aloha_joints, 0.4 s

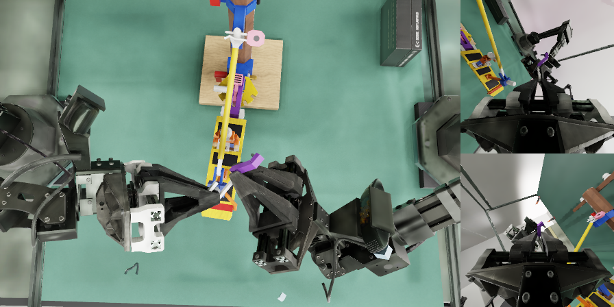R joints 32 19 16 50 -99 -10, -103 6 363, 51 62 60, 84 -17 -52, 10. L joints -32 -16 21 63 40 -135, -126 48 366, 11 -93 -35, -42 -36 84, 4. Camera -154 8 795, 17 3 -98, 1 -100 -3
[-0.564, -0.279, 0.374, 1.106, 0.695, -2.358, 0.06, 0.557, 0.328, 0.284, 0.864, -1.719, -0.171, 0.13]

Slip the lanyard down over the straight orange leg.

[-0.564, -0.279, 0.374, 1.105, 0.695, -2.358, 0.20, 0.557, 0.329, 0.284, 0.865, -1.718, -0.171, 0.09]
